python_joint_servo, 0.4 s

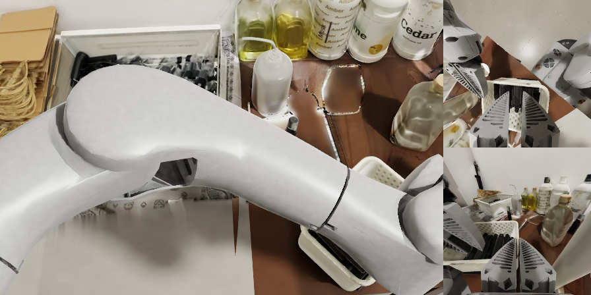R joints -105 -30 42 -115 26 -11 57, 332 -361 100, 67 53 -52, 59 -80 -6, 5. L joints -35 -25 104 -96 -16 70 -53, 259 -279 110, 17 -14 -97, -62 76 -22, 32. Camera 67 -3 894, 44 -5 -90, -11 -99 0
right.servo_j([-1.831, -0.520, 0.734, -2.001, 0.462, -0.189, 0.987])
right.gripper.move(0.005)
left.servo_j([-0.608, -0.431, 1.808, -1.669, -0.286, 1.213, -0.919])
left.gripper.move(0.032)

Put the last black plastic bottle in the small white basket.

right.servo_j([-1.833, -0.522, 0.733, -2.000, 0.460, -0.192, 0.988])
right.gripper.move(0.001)
left.servo_j([-0.690, -0.107, 1.732, -1.976, -0.329, 1.269, -0.936])
left.gripper.move(0.034)
